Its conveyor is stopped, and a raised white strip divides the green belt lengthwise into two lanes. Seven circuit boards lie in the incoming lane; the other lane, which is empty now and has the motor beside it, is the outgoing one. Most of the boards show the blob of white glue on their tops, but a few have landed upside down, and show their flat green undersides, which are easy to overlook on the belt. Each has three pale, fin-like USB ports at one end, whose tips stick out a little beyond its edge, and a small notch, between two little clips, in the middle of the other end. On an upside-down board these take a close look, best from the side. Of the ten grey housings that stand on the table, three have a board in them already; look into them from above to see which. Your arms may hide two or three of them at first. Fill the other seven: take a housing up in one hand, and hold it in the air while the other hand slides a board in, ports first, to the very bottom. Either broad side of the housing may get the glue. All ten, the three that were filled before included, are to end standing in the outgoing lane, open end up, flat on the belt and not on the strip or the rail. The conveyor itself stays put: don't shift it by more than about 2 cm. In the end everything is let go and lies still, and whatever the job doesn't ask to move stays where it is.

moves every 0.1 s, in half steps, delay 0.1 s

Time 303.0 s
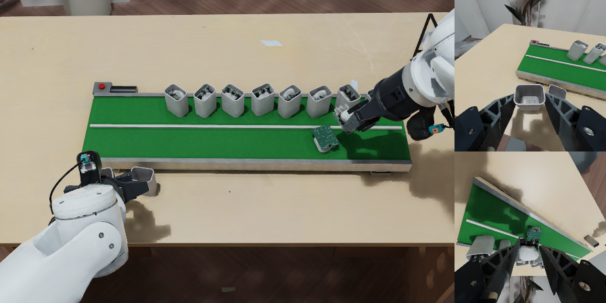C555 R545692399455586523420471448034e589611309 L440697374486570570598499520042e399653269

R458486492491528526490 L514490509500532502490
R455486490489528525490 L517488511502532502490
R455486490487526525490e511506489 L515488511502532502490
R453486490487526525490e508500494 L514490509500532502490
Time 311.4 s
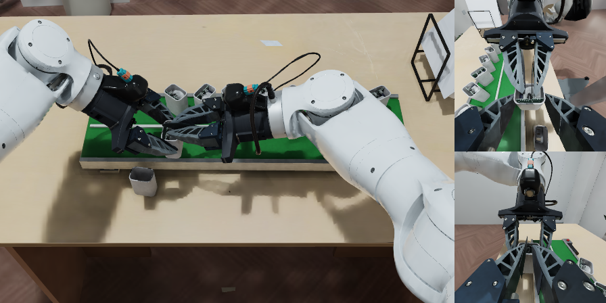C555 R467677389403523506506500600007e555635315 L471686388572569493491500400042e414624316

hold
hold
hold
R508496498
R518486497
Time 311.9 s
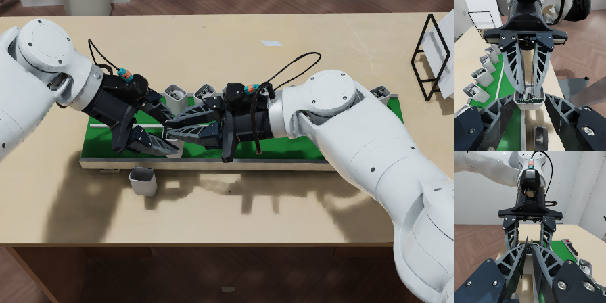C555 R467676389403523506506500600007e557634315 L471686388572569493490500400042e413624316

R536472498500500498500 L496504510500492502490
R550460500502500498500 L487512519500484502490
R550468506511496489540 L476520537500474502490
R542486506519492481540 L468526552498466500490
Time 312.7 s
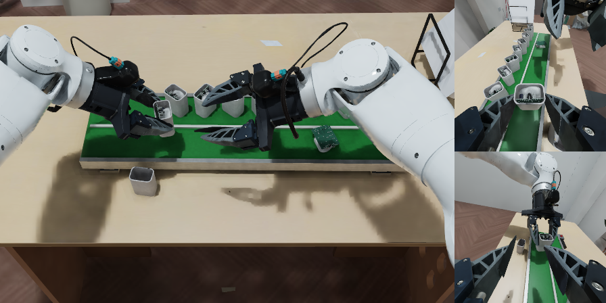C555 R481672390408539503496483598050e568627316 L465690403571569516523500403042e415626316

R532508506521490479500 L471526554500468500490
R524500507515494487500 L476524535498476502490
R524500507515492487500 L478522535498478502490
R530508507519488481500 L472526549498470500490
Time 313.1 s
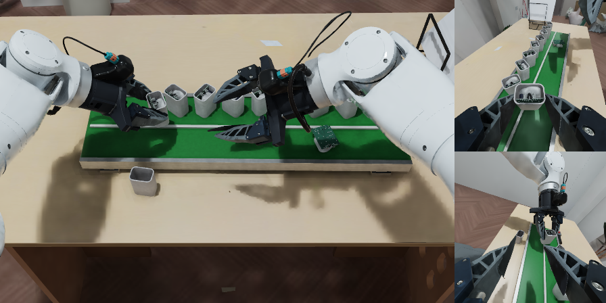C555 R486674390413549503487473595050e569624316 L461693412567569529539501408042e419627318

R524500507513492487500 L476520537498476500490
R524500507515492487500 L479518531500476502490
R528506505517490483500 L476518535500472502490
R524500505515492487500 L481518525498480500490e514502503
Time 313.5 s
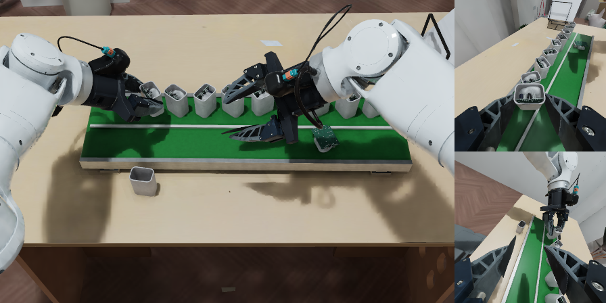C555 R492675391419558503477464590050e571621317 L457696421560569541556501417042e423627319

R522500505515490487500 L485520519498478500490
R524504505517490485500 L485520519498474504490e477518483
R520502507515492487500 L487520511498478502490
R516500505515490487500 L492518504500484500490
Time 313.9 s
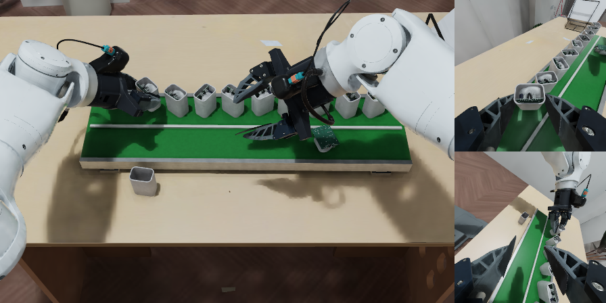C555 R496676392424565505468457584050e573618317 L455699425553569550569500427042e422629318

R514500503515490487500 L492522498500486500490
R512498503515490489500 L494524494498486502490
R510498502512492491500 L494520494498490502490
R508498502510494494500 L496516496
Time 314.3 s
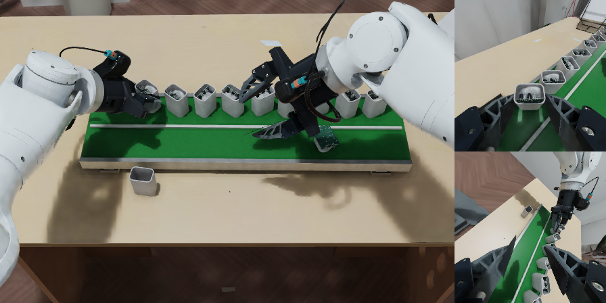C555 R499677393430571507459452577050e574616317 L455701425548569554575500434042e420632315

R508500504510494494500 L492520496
R506500502506496496500 L492518496
L494514496
L494510496
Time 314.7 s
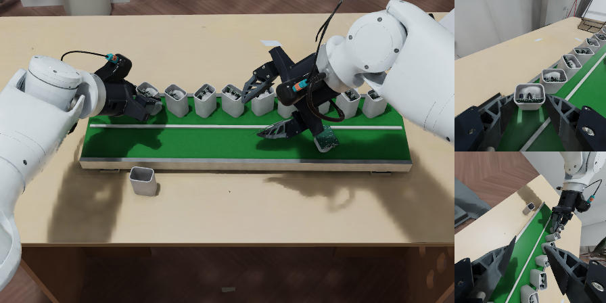C555 R500677393431572507455450574050e575615317 L455703425548569555575500434042e420633315

L494508496
L494506496
L494506496
L496506498
L498504498
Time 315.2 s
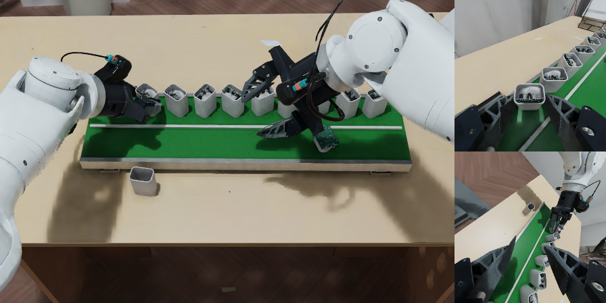C555 R500677393431572508455450574050e575615317 L454703425548569554575500434042e420633315

hold
hold
hold
hold
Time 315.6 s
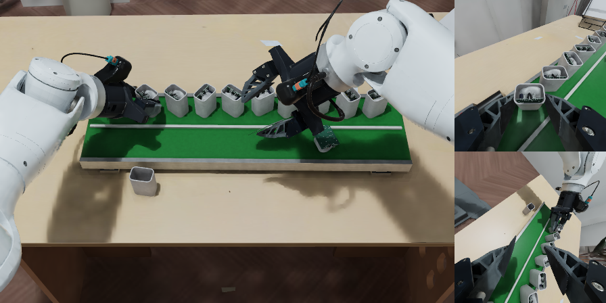C555 R500677393431572508455450574050e575615317 L454704425547569554575500434042e420633315

R506502502504496494500 L498500500500500500514
R510506504508492490500 L498500500500500500510
R520510503515486485500 L500492500500500500509
R528516505519480481500 L500482500
R536516506519478479500 L500458502
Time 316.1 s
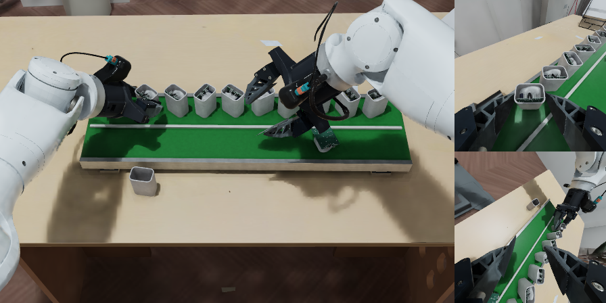C555 R504680393439578509443448564050e575614317 L454702425547570554575500434051e418633314

R536516508519480479500 L500440502
R536518508519480479500 L500436494502496498500
R536518506519478479500 L501446482502494498500
R536518506519478479500 L502478452502490500500
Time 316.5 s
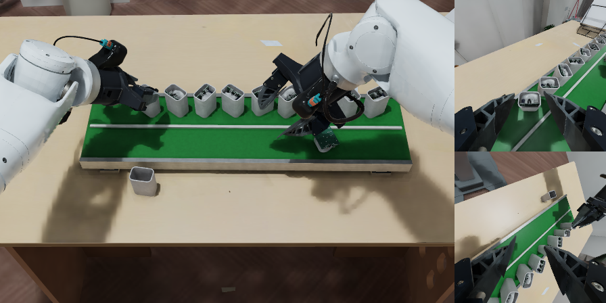C555 R512683395450586512426451546050e576611317 L454692423546569555577500436051e411632310

R534516506519478481500 L503502434502486500500
R522510503511486489500 L505514446498492500500
R520510503508488490500 L503514448498492500500
R526512505511484485500 L501514442500488498500
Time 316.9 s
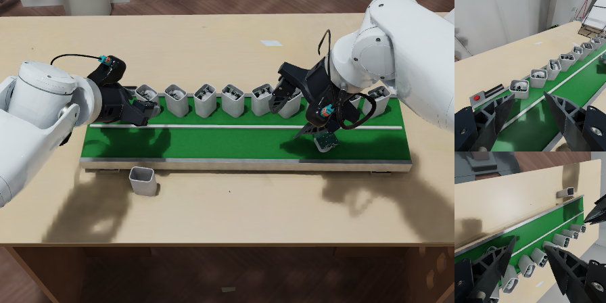C555 R518686396458589515416455532050e578610316 L454692413540569560583501444051e402637300

R522512505511486487500 L503520438500490498500
R524512503511484487500 L503520436500488500500
R530516505515480483500 L503520432500486500500
R522510503511486487500 L505516446498492500500
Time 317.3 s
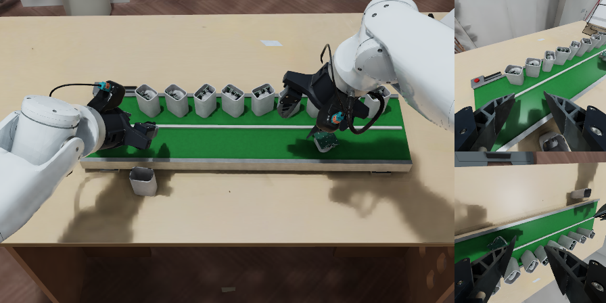C555 R524689397466592519409463516050e579610316 L454696401534569564588501452051e397641290

R522512503509486488500 L504516452498490500500
R532516506513480481500 L502512452500484498500
R522512501507486488500 L504512462500490498500
R520510501508486490500 L503510470500490500500
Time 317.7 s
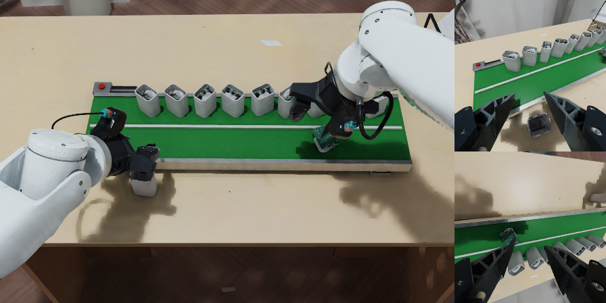C555 R529692398473594522404471504050e580609315 L454699392529569566591500459051e395644283

R528514507513480483500 L501506472500486500500
R524512503509486488500e504482500 L507508474498492498500
R516510499508486490500e500478502 L507506480500492498500
R522506507509484486500 L501504484500488500500
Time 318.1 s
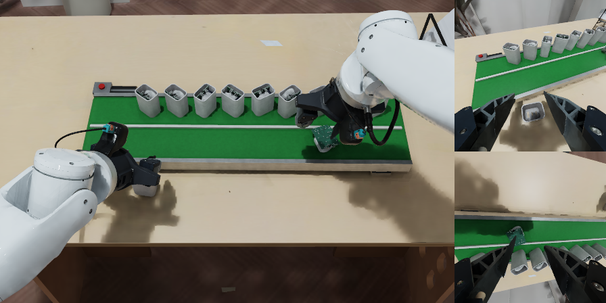C555 R533694399478594526402480490050e581608315 L453700388523569568594501467051e395647279

R520508505507486486500 L507504480500488498500
R510504502504492492500 L506502490500494498500
R506504500506490492500 L506502492500494498500
R508504502508486490500 L502502490500490498500
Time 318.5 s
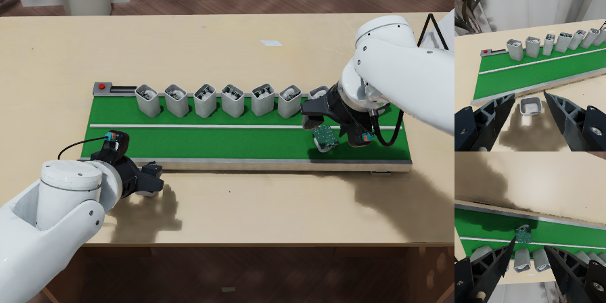C555 R536695400484594529402489481050e581605315 L453700385519570569596501473051e396649276

R512506501507484488500e496478504 L505504486500490498500e504506494
R508504504506490492500e494476504 L504502492500494498500e500500498
R508500506506490490500 L504502492500496500500
R506502506506490490500 L502500490500494500500
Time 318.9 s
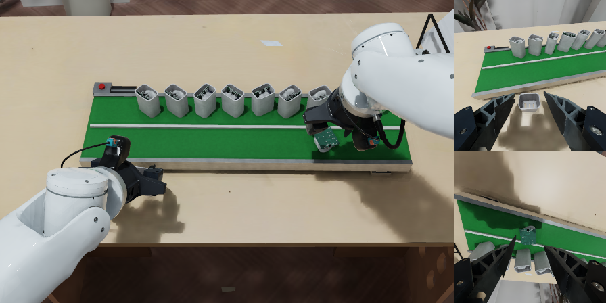C555 R539696400488594532404497472050e581603315 L453701383515569570598501479051e397650275

R502502502504494494500 L506502492
L504500498
hold
hold
